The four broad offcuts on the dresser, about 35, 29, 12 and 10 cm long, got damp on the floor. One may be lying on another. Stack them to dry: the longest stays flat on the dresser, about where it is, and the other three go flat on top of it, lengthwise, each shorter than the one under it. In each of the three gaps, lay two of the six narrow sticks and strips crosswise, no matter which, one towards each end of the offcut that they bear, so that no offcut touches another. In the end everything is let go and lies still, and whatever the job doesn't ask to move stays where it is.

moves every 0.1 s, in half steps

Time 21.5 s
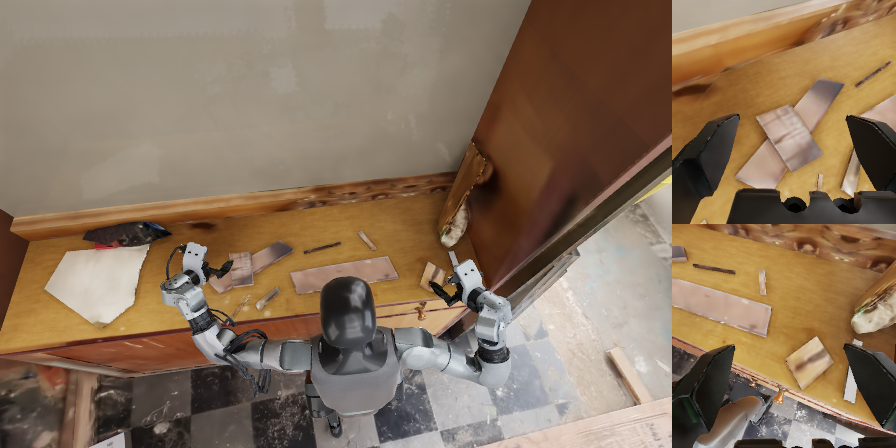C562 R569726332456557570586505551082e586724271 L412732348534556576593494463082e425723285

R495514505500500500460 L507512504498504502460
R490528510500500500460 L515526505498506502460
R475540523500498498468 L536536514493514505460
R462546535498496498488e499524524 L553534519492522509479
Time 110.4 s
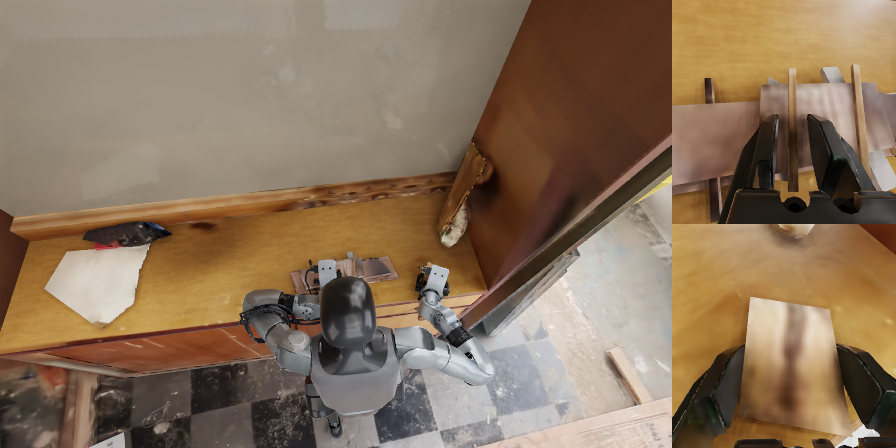C562 R576772346530560574592501462065e584735275 L494762349512559580598482499021e442734315

R498470500 L498486502
R480458506500488500490 L502478502
R460456514502476502490 L502474502
R447462520500464502490 L490474510504504501500
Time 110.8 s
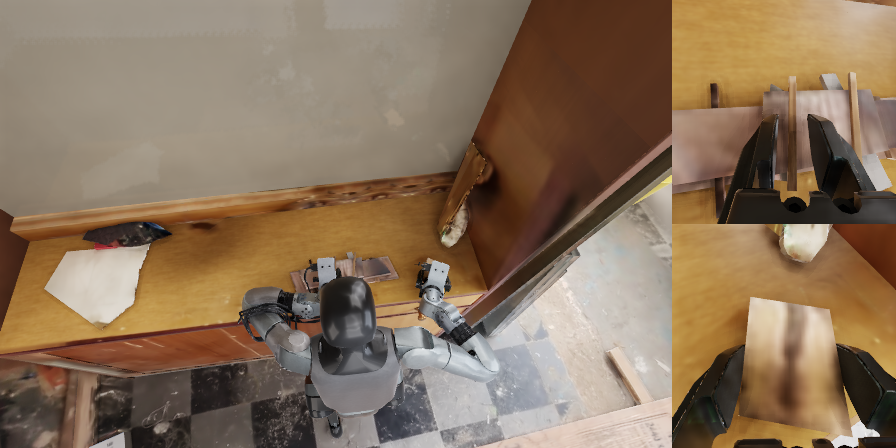C562 R574766348526559576595499468065e586730277 L493759349511560580598482500022e441732315

R436468522499456504490 L476474518508506502500
R432472521499452504490 L469478522510508502500
R430476520499452504490 L473482523510510502500
R431480518500454502490 L475484521508510502500
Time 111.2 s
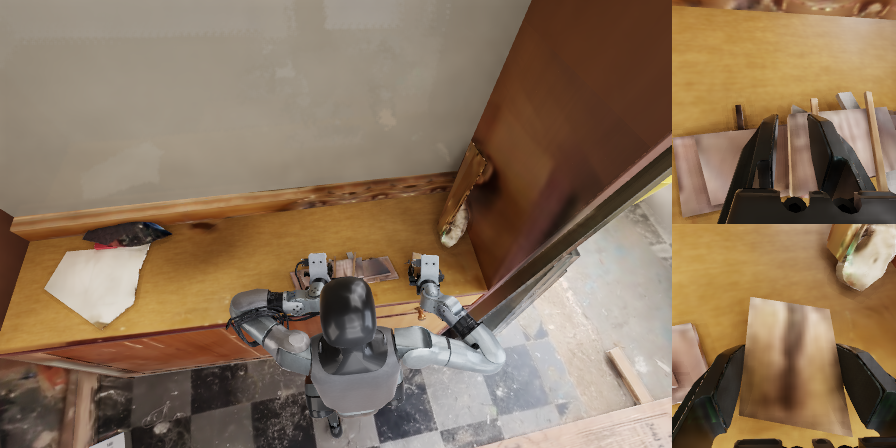C562 R564761353504559580600499495065e588725281 L486756353511556582599485497022e435726310

R433482517500454502490 L475486521508510502500
R438488512498454502490 L471488521508508502500
R443490511496456501490 L474490519508510502500
R447490511498456502490 L472492517506510501500
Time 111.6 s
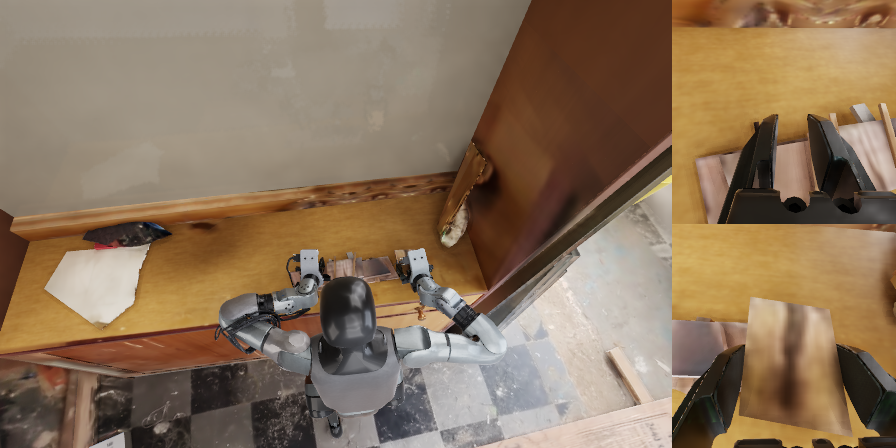C562 R552757355480559578597500524065e588722286 L481754356514553584599487492022e431721304

R447492510498458502490e498496528 L472494517504510501500
R449494508498458500490e498498530 L471494514504508501500
R450496506498458498490 L471494512504508503500
R453498502496456497490 L469494510504510503500
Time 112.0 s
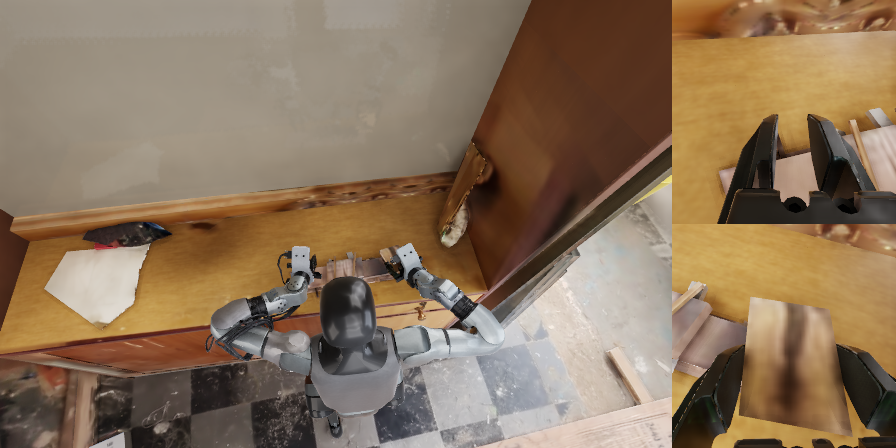C562 R541755357459559570586501550065e588721292 L475753358517551584598489487022e428717298

R453496502496458497490 L467494510504510503500
R453498501496458497490 L465494509502510502500
R453500499496458497490 L466494507502510502500
R454502497496458497490 L464494505501508504500
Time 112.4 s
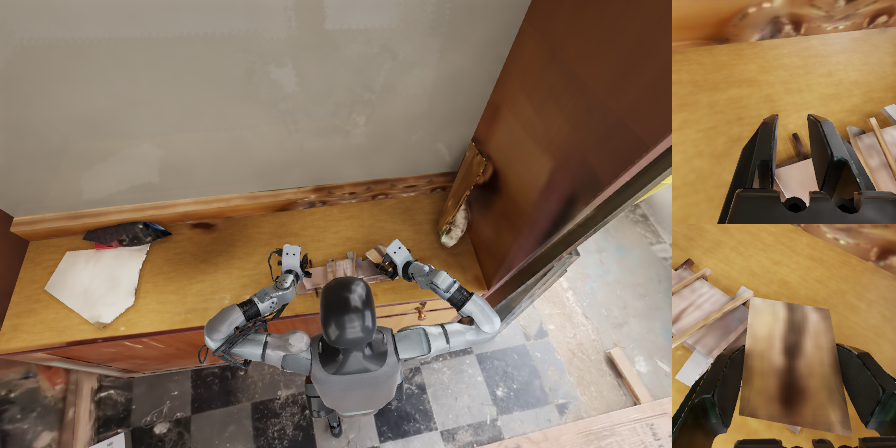C562 R531753358442559556569500572065e586720299 L468753359520551583598490482022e426713291

R454502497498458498490 L464494505501508504500
R454502495498458498490 L463494503499510504500
R456500495498458498490 L461492500499510506500
R456498495498458498490 L460492498499510506500
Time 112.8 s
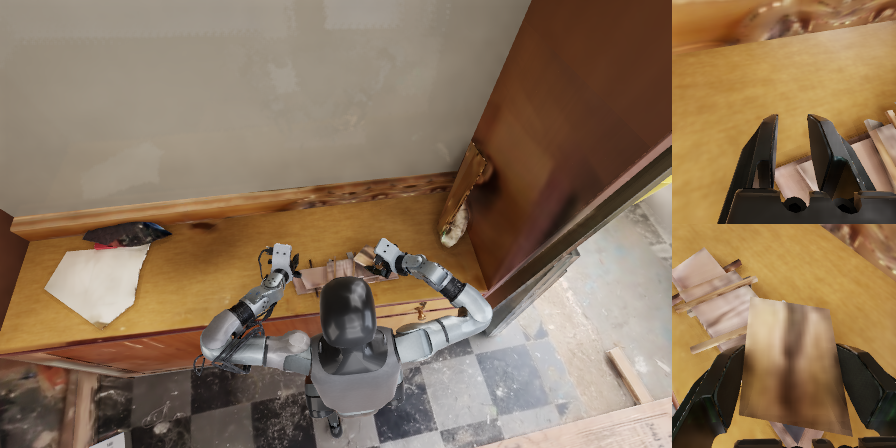C562 R521752356429559537546500589065e583722306 L462752359523553582597492477022e426710286

R455498493498458498490 L460494496497510505500
R455498491498458498490 L459494492497510505500
R455498489498458498490 L459494490494510507500
R453498488500458498490 L458494487494510507500
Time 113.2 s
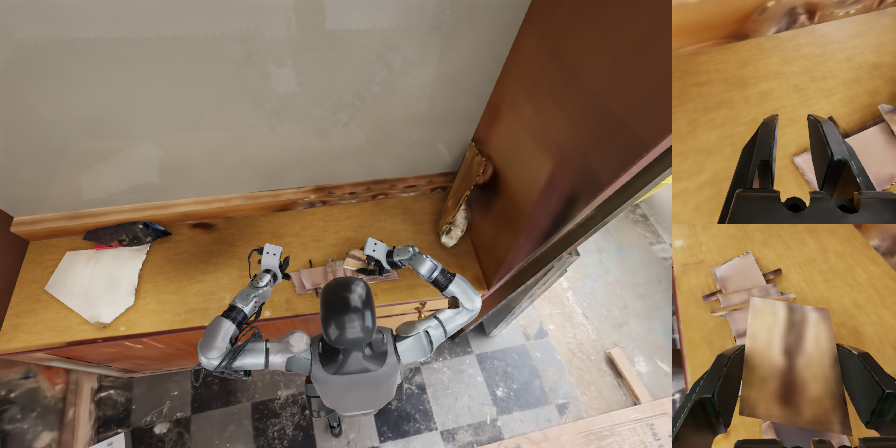C562 R512752354422560516521501598065e578724314 L455752357526556579596495472022e427707281

R453496488500458498490 L458494485494510507500
R454496486502458498490 L455494482492508509500
R456496487502460498490 L457492481492508509500
R471496492502472498490 L470494488495506505500
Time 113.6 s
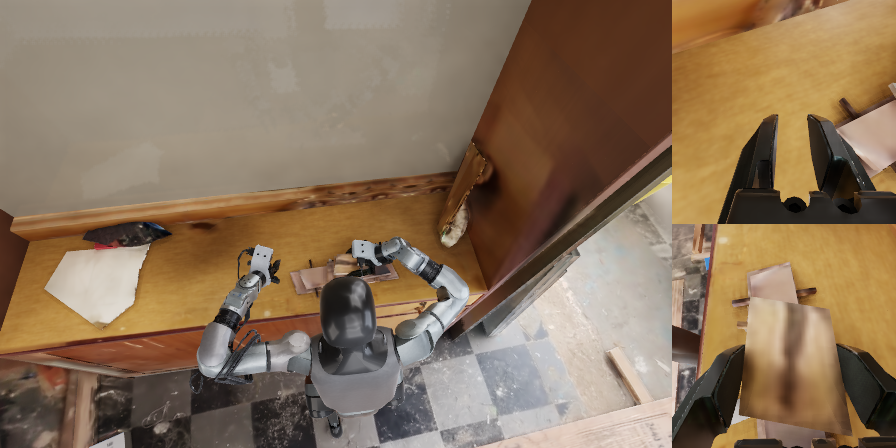C562 R503751351420560496495501600065e573725320 L448751353528561574594497467022e428705277

R476502495502478500490 L474494487495506505500
R478506496502480500490 L476494487495504505500
R476504495502482500490 L474494488495502505500
R487506501502490500490 L481494492
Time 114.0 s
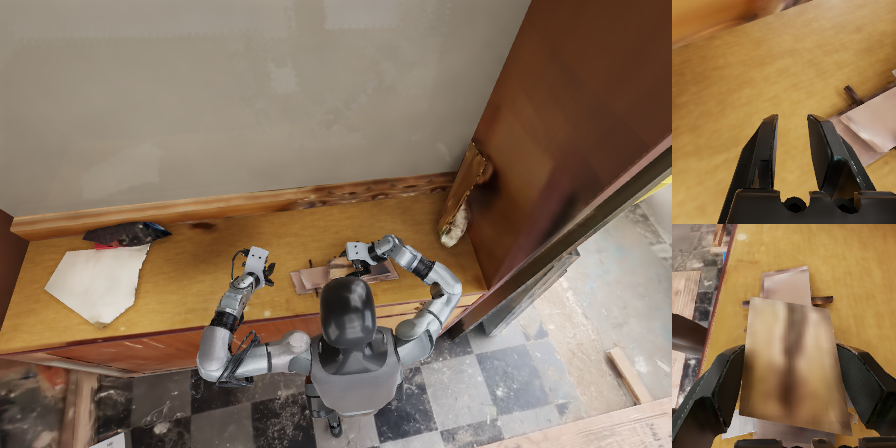C562 R500754349422561486484501599065e569727323 L445751351528564571594498465022e428704275

R495508503 L486492497499502504500
R497506505 L488492498
R497506504 L490494500
R495506503 L490494498
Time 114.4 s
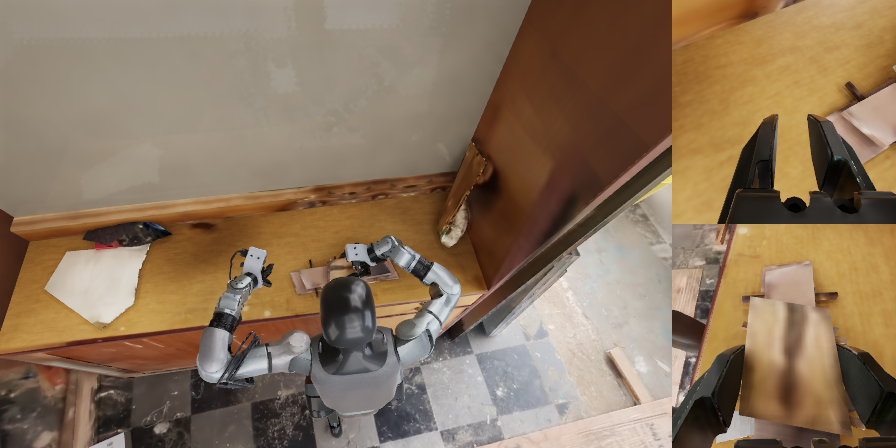C562 R500756349422561485482501598065e569728323 L444750350528565571593499464022e428704275

R495504505 L490494498498500502500
R495504505 L490494498
R497500505 L490496500
R497496505 L493496503
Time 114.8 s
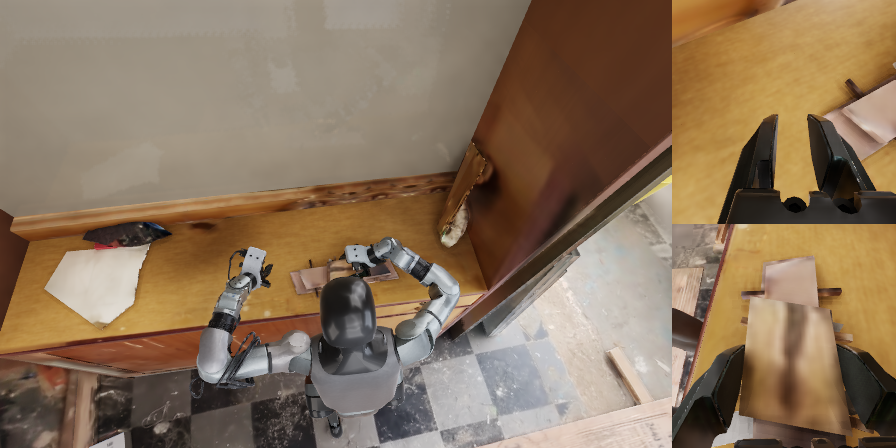C562 R500758349422561485482502598065e569729323 L443750350528566570593499463022e429704274

R497492505 L493496503
R497492505 L493496503
R495492503 L495496503
R495492503 L496498501
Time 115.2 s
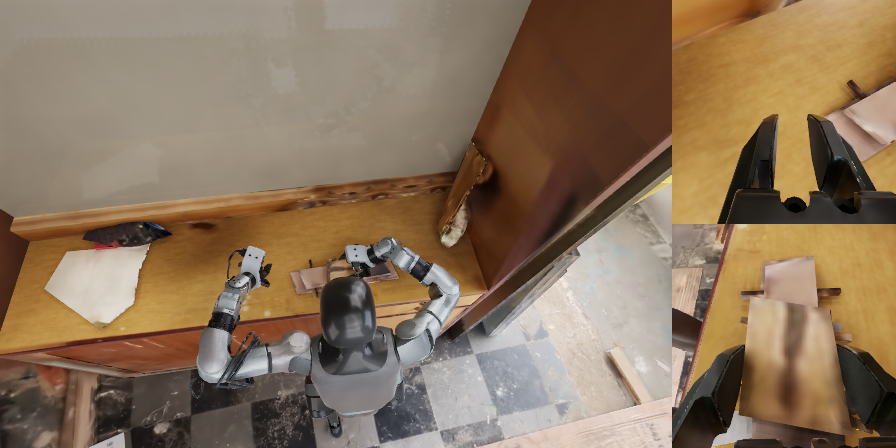C562 R500758349422561485482501598065e569729323 L443749350528565570593499464022e429704275

R495492503
R497492504
R498494502
hold
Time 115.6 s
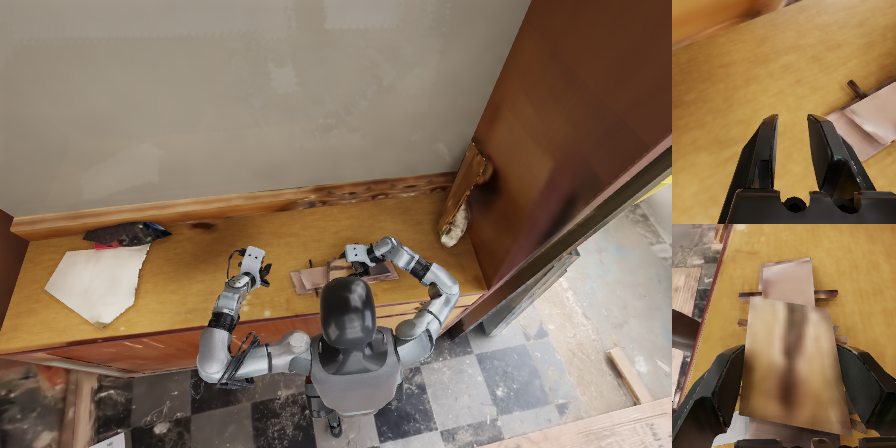C562 R499758350422561486482500598065e568729323 L443749350528566570593499464022e429704275

hold
hold
R500498500500500500515
R500500500500500500515
R500500500500500500513
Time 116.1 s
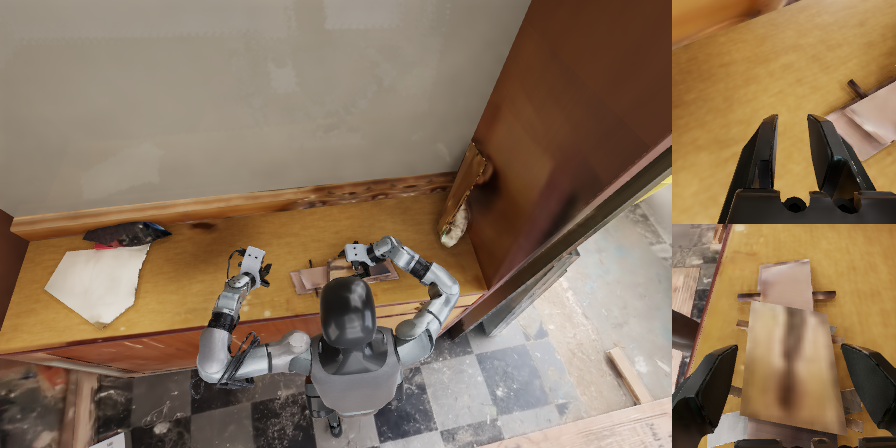C562 R499757350422561486483500598078e568729323 L443749350528566570593499464022e429704275

hold
hold
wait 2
R500488498
R500476498
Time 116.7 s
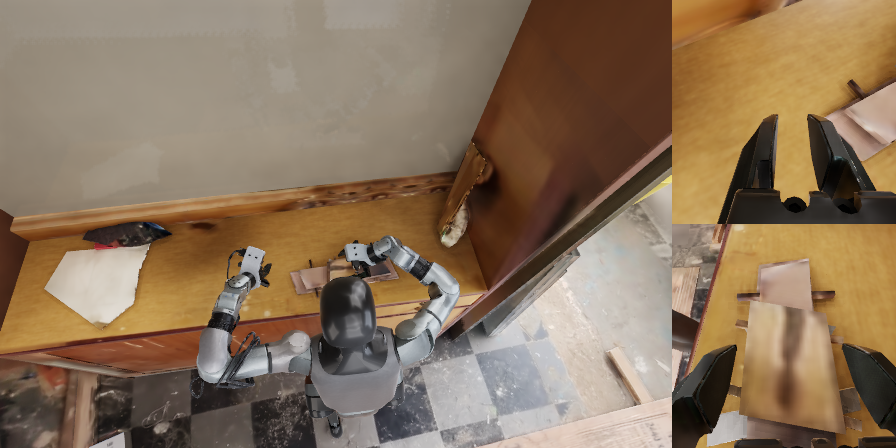C562 R500757351422561487483500599079e569728323 L443749350528566570593499464022e429704275

R513456499
R525442497
R547448499
R559456502
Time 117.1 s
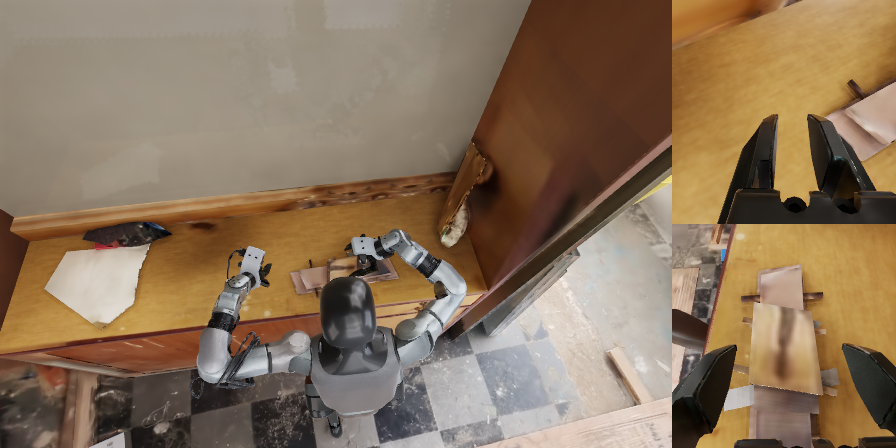C562 R506748351422562488484500599079e572723322 L443749350528566570593499464022e429704275

R557466501
R552474507
R545482507
R539486508
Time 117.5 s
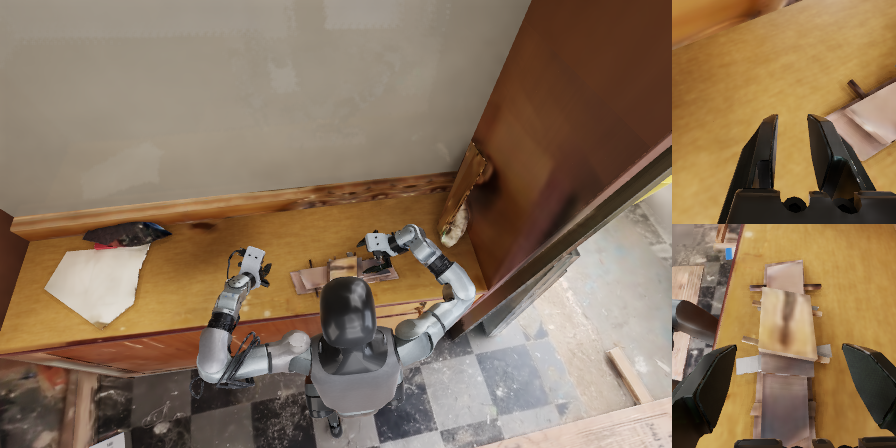C562 R515744352422561486482499598079e576720318 L443749350528566570593499464022e429704275

R533488507
R527490506
R518494504
R520488504
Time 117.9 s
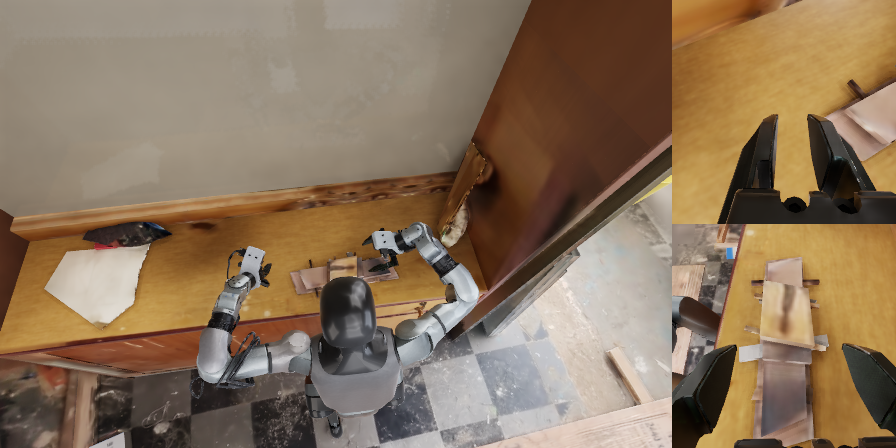C562 R518742353422561486482499598079e577719317 L443749350528566570593499464022e429704275

R527480506
R524482505
R511490504
R504496501
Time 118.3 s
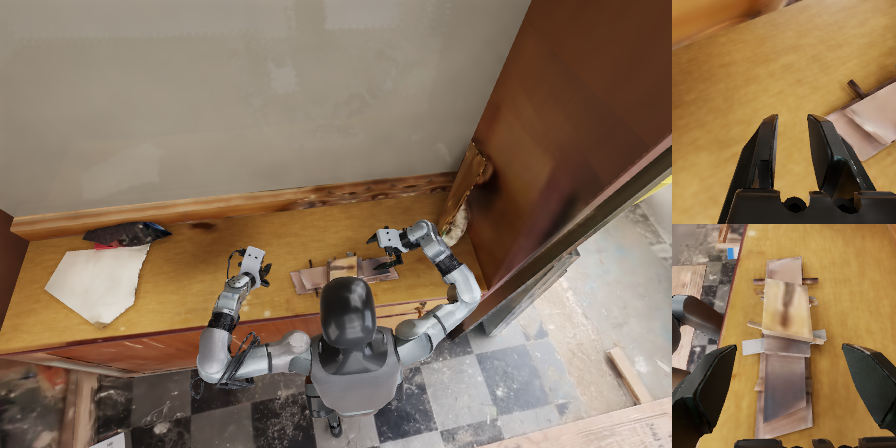C562 R521740353422561486482500598079e577718316 L443749350528566570593499464022e429704275

R504498503
R502498502
hold
hold
hold
